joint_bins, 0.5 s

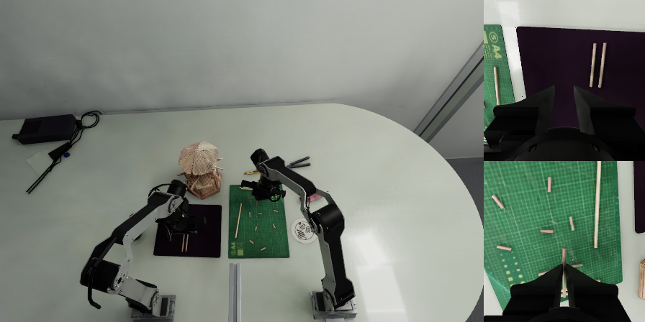R joints 27 122 88 -49 -11 38, 366 -72 58, 2 22 -98, 20 96 22, 3. L joints -16 91 51 -48 14 -16, 236 173 70, -3 -25 -97, 2 97 -25, 24. Camera -106 -19 1015, 56 0 -83, -2 -100 -2

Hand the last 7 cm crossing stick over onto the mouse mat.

145 88 64 185 91 139 0 136 130 130 142 195 130 76
